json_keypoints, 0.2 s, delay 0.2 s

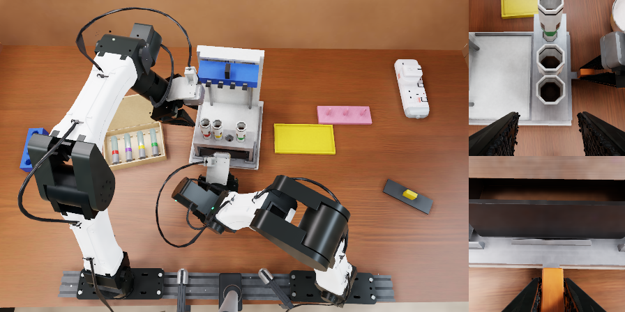R 293 21 37, 81 -7 -58, -9 -100 0, 12. L 373 89 205, -3 -57 -82, -100 8 -2, 41. Camera -44 -21 886, 41 1 -91, 1 -100 0
{"right": {"points": [195.0, 29.7, 105.9, 293.9, 37.0, 36.6, 291.1, 5.1, 36.6]}, "left": {"points": [376.4, 157.8, 302.9, 342.3, 91.6, 204.1, 402.8, 86.5, 205.3]}}

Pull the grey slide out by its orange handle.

{"right": {"points": [195.0, 29.7, 105.9, 293.4, 31.0, 36.6, 291.6, 11.1, 36.6]}, "left": {"points": [375.1, 153.5, 298.0, 338.6, 87.4, 200.1, 398.0, 82.0, 199.7]}}
